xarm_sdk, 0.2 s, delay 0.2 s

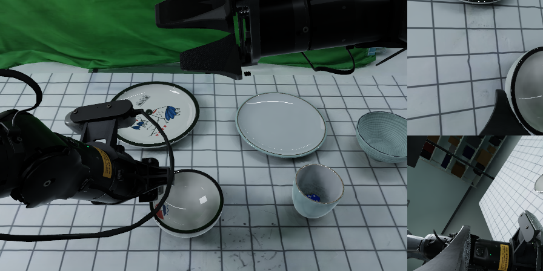R 337 37 304, -1 98 -18, 52 -15 -84, 99. L 293 99 92, 44 -27 -86, -9 -96 26, 41. Camera 20 13 505, 67 0 -74, 1 -100 1
right.set_servo_cartesian([336.9, 37.2, 303.8, -102.3, -30.5, 6.9])
right.set_gripper_position(850)
left.set_servo_cartesian([292.9, 98.5, 91.8, 163.1, -26.2, 2.6])
left.set_gripper_position(351)

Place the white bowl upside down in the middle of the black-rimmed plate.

right.set_servo_cartesian([336.8, 37.2, 303.4, -102.3, -30.3, 6.9])
left.set_servo_cartesian([285.6, 93.9, 89.5, 169.0, -21.4, 1.7])
left.set_gripper_position(362)
